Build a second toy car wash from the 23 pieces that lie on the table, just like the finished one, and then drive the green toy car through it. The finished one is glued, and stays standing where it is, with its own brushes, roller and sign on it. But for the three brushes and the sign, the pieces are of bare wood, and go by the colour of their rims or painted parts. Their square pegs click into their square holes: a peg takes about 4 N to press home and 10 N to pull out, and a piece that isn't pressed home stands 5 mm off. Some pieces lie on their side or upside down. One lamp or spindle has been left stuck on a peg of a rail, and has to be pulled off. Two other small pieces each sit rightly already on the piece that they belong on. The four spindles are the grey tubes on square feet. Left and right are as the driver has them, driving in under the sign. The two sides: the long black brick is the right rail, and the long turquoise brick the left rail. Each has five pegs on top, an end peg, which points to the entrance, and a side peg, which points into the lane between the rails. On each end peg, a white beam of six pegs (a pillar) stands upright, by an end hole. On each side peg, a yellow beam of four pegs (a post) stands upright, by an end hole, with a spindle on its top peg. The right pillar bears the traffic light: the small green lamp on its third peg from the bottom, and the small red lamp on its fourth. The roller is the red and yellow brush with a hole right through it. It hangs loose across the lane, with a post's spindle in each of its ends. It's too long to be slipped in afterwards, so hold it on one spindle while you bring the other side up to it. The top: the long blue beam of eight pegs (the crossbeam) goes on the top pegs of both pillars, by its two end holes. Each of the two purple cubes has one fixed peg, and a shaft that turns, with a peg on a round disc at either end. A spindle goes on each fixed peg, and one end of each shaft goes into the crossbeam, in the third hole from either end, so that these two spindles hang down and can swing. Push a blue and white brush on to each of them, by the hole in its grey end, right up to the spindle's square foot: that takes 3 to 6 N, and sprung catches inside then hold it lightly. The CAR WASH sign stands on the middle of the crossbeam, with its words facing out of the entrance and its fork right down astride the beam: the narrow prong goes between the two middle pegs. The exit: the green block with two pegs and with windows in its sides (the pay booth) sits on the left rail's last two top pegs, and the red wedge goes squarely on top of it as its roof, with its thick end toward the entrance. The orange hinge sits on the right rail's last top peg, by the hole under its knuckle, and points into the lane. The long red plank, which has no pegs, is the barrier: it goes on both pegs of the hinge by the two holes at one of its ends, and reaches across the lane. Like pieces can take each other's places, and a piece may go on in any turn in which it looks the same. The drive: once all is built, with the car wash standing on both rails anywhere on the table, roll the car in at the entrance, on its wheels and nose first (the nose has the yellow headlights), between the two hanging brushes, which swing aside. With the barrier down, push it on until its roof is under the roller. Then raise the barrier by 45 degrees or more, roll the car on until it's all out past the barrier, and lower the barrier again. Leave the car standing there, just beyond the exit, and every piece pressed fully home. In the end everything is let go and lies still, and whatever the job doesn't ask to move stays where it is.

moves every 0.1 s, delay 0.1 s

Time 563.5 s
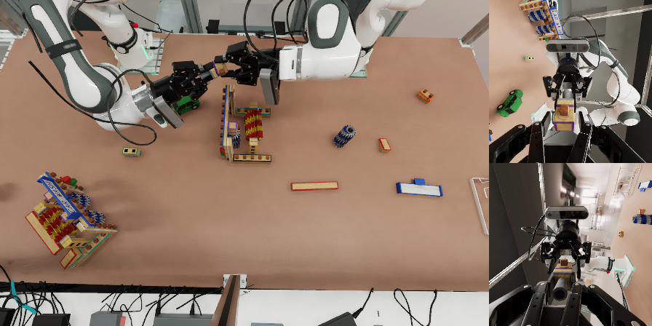C571 R478635367592481535523597495032e372572424 L480635369404524514477403506053e611566442

L500500500501500500460
L500500500501500500460
L500500500501500500463
L500500500501500500468
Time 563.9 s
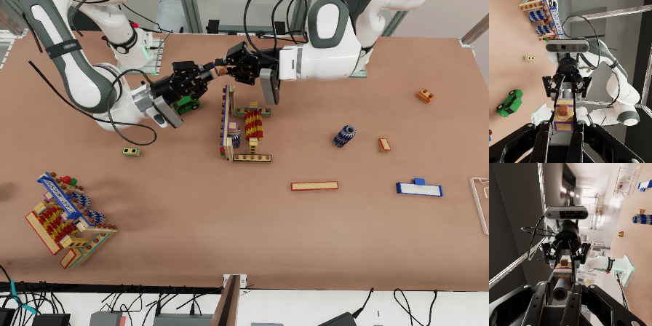C571 R478635367592481535523597495032e372573424 L480634369404524514477403506032e611566442

L500500500501500500468
L500500500501500500468
hold
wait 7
R500500500500500500518
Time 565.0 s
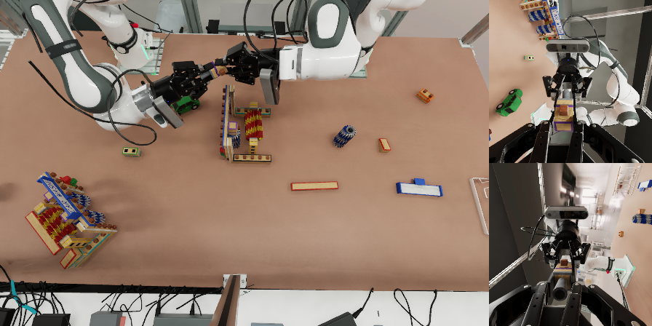C571 R478635367592481535523597495032e372573424 L480634369404524514477403505032e611566442

R500500500500500500518
R500500500500500500518
R500500500500500500513
hold
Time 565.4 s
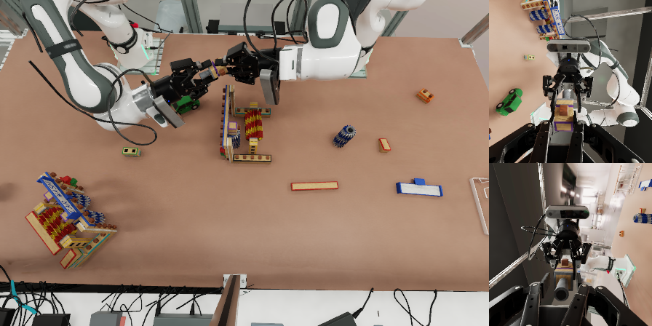C571 R478635368591480536523597495050e371573424 L480635369404524514477403504032e611566442

R499501499
R499501499
R499501499
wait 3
R487504495
R475506490
R464508487
R457508485
R462508486
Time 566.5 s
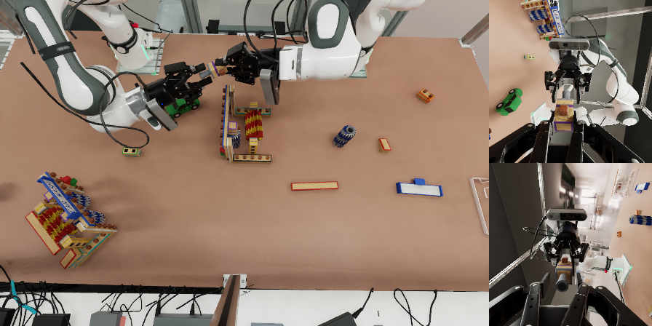C571 R470637364592482535521597494050e370573423 L480635369404524515477403504032e611566442

R469507489
R482505494
R491502498
R496501500
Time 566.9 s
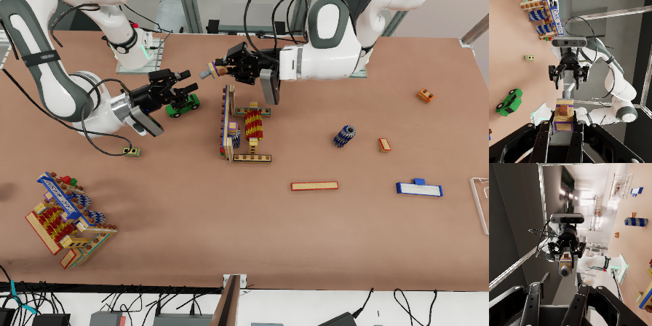C571 R463638361592481534521598495050e368573422 L480635369404524515477403505032e611566442

R498500500
R498514503499501500500 L514504498502501497490
R498527506500504502500 L528509496505501494490
R498530506500504502500 L530510497506502493490
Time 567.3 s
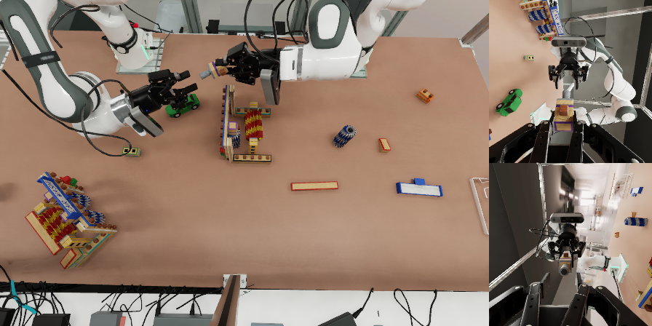C571 R462640361593482533521598495050e368574422 L481634368404523515477403504032e612566442

R500538510501506503508 L539516498508502489490
R502542512502508504508 L543519500509502487490
R504546513502509505508 L547521501510502485490
R505534510501508503500 L537517503508501487490
